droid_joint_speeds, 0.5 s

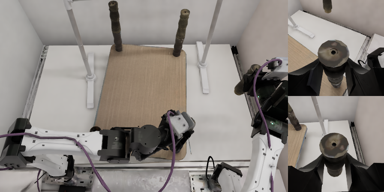R joints -27 51 52 -10 -24 -3, 320 -372 338, 99 1 -15, 0 -100 -1, 35. L joints -85 81 67 4 -30 -4, 114 -133 335, 55 -82 -15, -83 -56 0, 36. Camera -141 -3 961, 50 1 -87, 5 -100 1

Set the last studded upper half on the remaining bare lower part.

[0.00, 0.00, 0.00, 0.00, 0.00, 0.00, 1.00, 0.00, 0.01, 0.01, -0.02, -0.03, -0.01, 0.67]
